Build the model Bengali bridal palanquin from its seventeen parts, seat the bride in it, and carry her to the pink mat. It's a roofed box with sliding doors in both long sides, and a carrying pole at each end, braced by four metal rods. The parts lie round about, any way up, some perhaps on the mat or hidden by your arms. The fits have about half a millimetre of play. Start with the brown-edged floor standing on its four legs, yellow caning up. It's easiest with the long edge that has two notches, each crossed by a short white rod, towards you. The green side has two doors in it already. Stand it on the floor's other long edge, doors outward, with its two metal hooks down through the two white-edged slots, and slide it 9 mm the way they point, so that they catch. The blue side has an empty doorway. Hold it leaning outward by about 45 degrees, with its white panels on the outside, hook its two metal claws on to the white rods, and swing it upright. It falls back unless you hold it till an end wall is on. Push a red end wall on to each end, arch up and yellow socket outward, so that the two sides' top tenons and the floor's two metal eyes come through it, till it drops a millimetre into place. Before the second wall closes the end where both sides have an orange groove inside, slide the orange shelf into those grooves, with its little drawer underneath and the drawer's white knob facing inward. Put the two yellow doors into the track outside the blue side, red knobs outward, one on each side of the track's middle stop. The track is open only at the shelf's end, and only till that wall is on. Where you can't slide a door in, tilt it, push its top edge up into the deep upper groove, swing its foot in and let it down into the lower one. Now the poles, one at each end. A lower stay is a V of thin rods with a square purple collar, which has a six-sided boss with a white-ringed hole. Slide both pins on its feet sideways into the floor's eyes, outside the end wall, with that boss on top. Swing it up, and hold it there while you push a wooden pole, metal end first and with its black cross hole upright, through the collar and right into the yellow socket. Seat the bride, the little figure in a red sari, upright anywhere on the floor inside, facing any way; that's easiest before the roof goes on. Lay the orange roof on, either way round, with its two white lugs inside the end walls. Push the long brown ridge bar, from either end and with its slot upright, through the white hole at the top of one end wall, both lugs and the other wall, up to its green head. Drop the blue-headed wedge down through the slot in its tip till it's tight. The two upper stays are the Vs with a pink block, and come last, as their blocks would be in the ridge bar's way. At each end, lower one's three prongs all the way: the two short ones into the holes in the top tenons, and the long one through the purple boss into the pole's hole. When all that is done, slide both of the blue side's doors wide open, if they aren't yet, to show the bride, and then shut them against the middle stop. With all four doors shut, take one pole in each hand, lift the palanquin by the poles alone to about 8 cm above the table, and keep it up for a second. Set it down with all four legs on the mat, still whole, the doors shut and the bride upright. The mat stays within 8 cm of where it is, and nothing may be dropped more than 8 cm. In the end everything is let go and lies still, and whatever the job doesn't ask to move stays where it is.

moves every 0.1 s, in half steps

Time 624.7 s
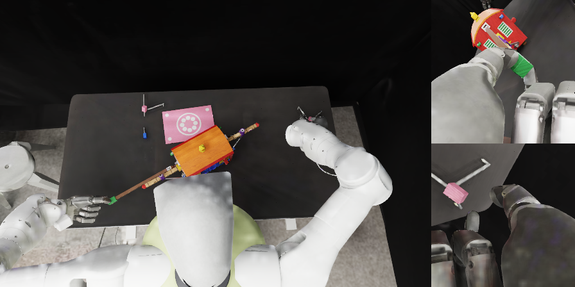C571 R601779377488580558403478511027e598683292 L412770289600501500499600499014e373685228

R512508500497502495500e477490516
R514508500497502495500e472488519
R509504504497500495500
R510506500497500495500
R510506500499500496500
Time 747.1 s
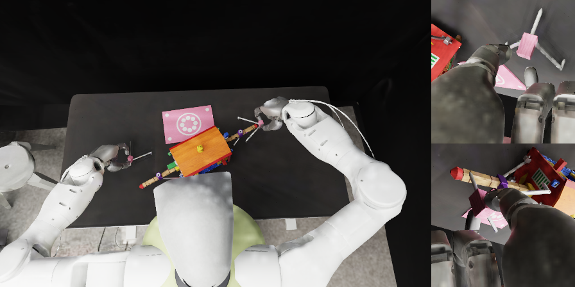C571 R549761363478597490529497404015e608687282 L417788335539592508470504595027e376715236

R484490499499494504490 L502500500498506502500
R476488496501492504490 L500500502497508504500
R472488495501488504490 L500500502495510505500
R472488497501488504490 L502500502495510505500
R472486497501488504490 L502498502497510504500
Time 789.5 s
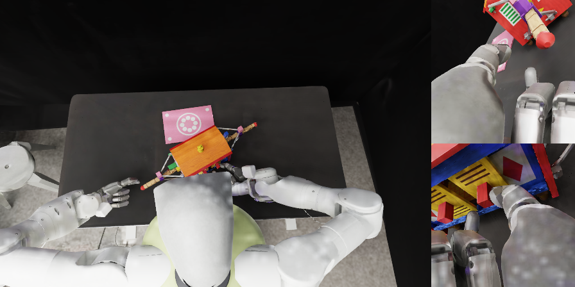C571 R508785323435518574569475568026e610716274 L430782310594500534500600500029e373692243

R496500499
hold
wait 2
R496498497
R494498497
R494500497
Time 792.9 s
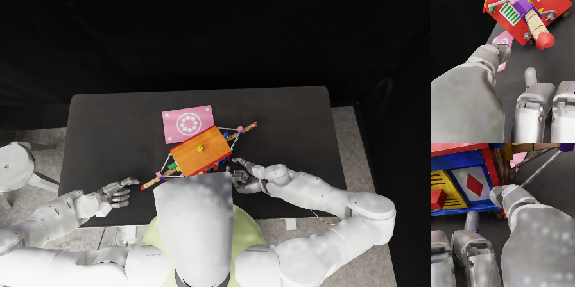C571 R522784329430508570554443561026e614710270 L430782310594500534500600500029e373692243

R512500512509496495500
R510498512509498495500
R515498519514496492500
R518498524516494491500
R519498522514494490500
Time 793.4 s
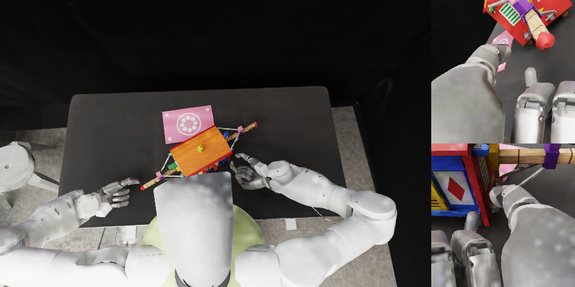C571 R525784334427505568548432556026e614709270 L430782310594500534500600500029e373692243

R512498512509498494500
R512498514509498494500
R515498519514496492500
R517498521514494492500
R519498522514494490500
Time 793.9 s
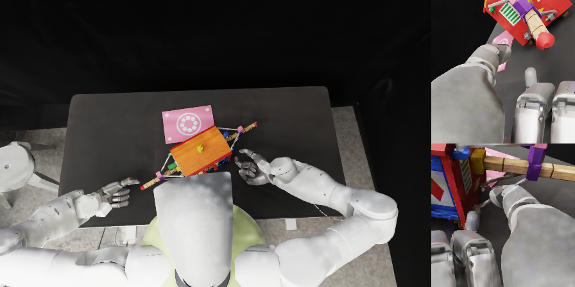C571 R529783338425503566540423550026e614708271 L430782310594500534500600500029e373692243

R510498514509498494500
R510498514509498495500
R515498519514494492500
R519498522516494491500
R519498522516496493500
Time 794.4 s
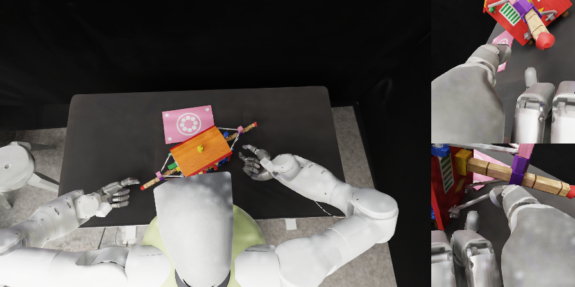C571 R533783342423501563533416543026e614708271 L430782310594500534500600500029e373692243

R510498512509498495500
R510498512509496494500
R515498519512494490500
R517498521514494490500
R517498521516496493500
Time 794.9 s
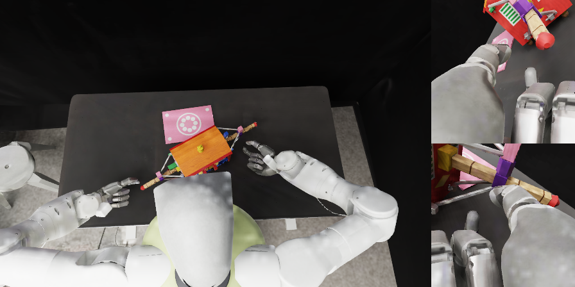C571 R536782347420500560525410534026e614707272 L430782310594500534500600500029e373692243

R510498514509498495500
R510498514509496494500
R517498519514494492500
R519498522514496492500
R517498519514496490500
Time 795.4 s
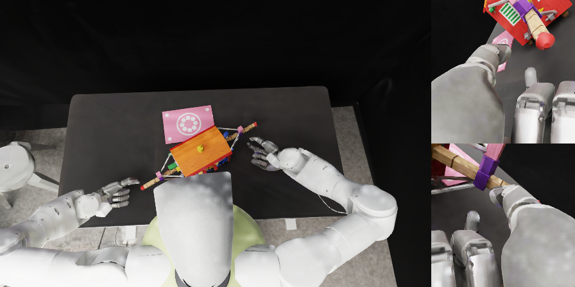C571 R541782352418499557517404524026e614707273 L430782310594500534500600500029e373692243

R510498512509496494500
R508498512509496495505
R512498514511496494505
R511498516511496494500
R510500514509496494500
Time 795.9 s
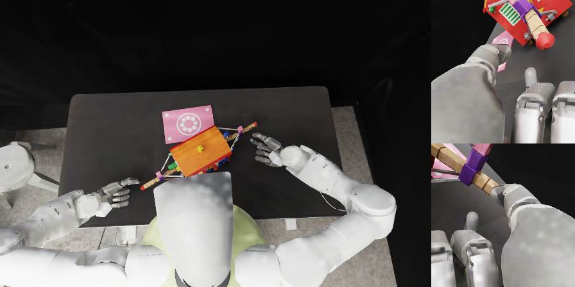C571 R544782356416499554511402515030e613707274 L430782310594500534500600500029e373692243

R510500512509498495500
R510498512507498495500
R506498509505498497500
R505498507507498497500
R507500507507498497500
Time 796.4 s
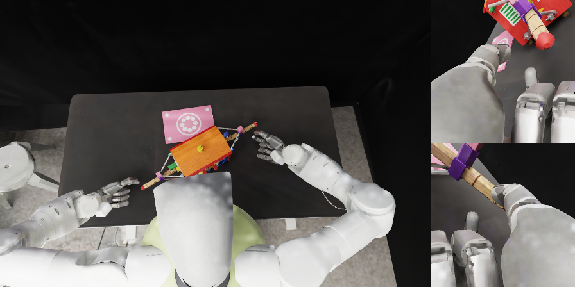C571 R546781358415498552507401509030e613707275 L430782310594500534500600500029e373692243

R507500507505498497500
R505500507505498497500
R505498507505498497500
R505498507
R503500507504498499500
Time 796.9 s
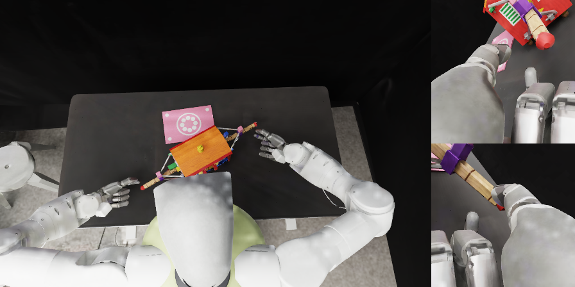C571 R547781360414499551505400505030e612707275 L430782310594500534500600500029e373692243

R503500505505498497500
R503500505505500497500
R505498505505500497500
R505500505
R505500507504498499500
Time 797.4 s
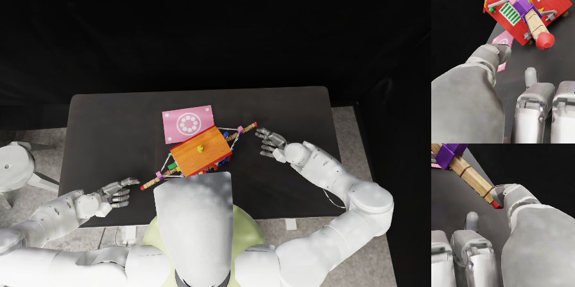C571 R549781361413499550502400502030e612707275 L430782310594500534500600500029e373692243

R503500505
R505498505505498497500
R503498505
hold
hold
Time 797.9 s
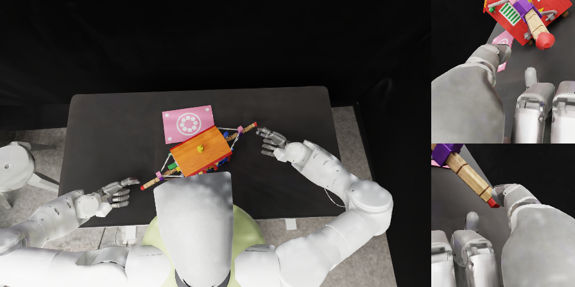C571 R549781362413499549501400499030e611707276 L430782310594500534500600500029e373692243

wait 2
R493500505 L509500497
R486500510 L517500495
R484500511 L519500495
R486500510 L515500497
R488500508 L515500497500498500500
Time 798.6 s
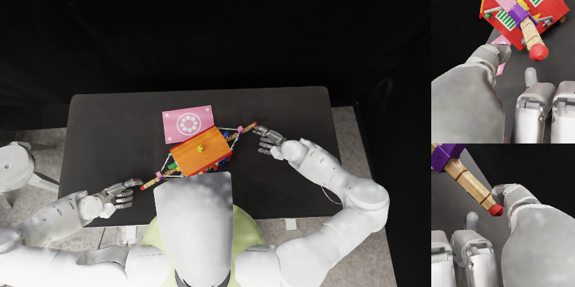C571 R546781364413499548501400499030e610708278 L434782309594500534500600500029e373692244

R488500508 L514500499
R491500506500502498500 L513500498
R493500507 L511502498
R493500505 L509502497
R493500505 L509500497
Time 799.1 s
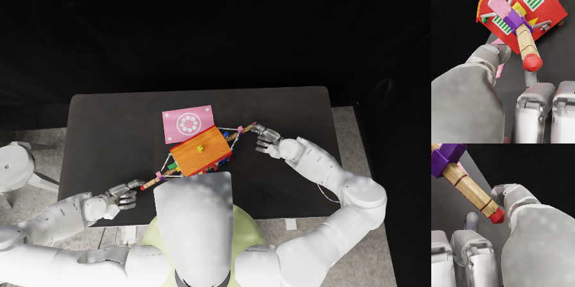C571 R543781366413499549500400499030e609708279 L437783308594500534500600500029e373691245

R495500503 L506500499
R497500504 L506500499
R495500503 L506500499500498498500
R495500503 L506500499
R495500505 L507500497
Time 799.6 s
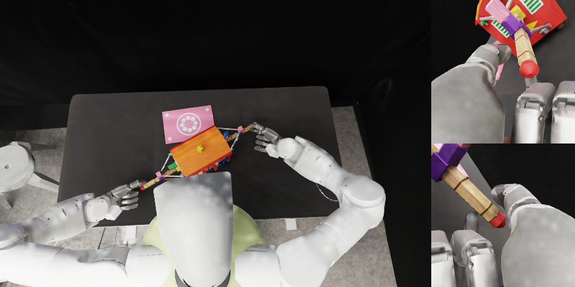C571 R542781366413499549500400499030e608709280 L439783308594499535501600500029e374691246

R495502505 L507500497
R495502503 L506500499
L506500499
L506500499
L506500499
